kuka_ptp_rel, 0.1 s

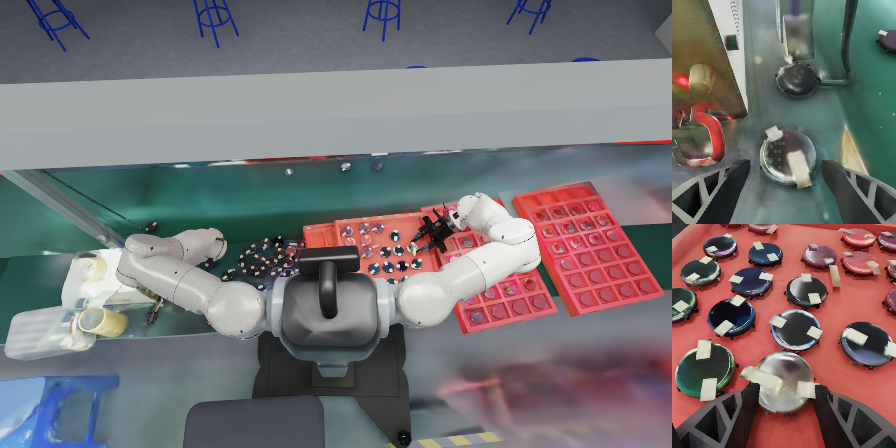R joints 10 -24 -57 -73 48 -44 64, 302 -326 85, -21 67 -71, 95 30 0, 36. L joints 174 28 -117 -90 -165 -44 46, 321 569 23, 12 70 -71, 98 -17 0, 52. Camera -195 0 1253, 46 -3 -89, -6 -100 0

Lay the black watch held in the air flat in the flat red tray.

R: PTP_REL {A1 -0.10, A2 -0.05, A3 0.04, A4 0.01, A5 -0.02, A6 0.00, A7 -0.07}
R: GRIP(0.0)
L: PTP_REL {A1 0.54, A2 0.13, A3 -0.27, A4 0.45, A5 -0.25, A6 0.09, A7 -0.31}
L: GRIP(51.4)
